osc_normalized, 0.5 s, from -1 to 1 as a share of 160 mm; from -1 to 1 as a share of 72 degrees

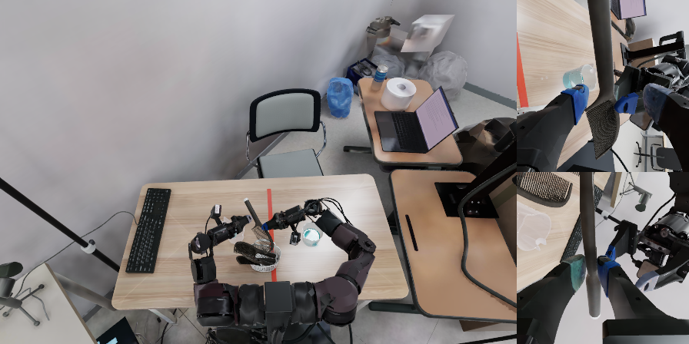R 299 23 258, -17 89 -41, -43 31 85, 10. L 320 81 286, 55 -78 -30, -13 -43 89, 49. Camera -154 30 1267, 57 1 -82, -3 -100 -3

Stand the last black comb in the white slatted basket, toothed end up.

[-0.202, 0.066, 0.028, -0.143, 0.442, -0.424, 1.00, 0.159, 0.223, 0.092, 0.062, 0.041, 0.026, -1.00]
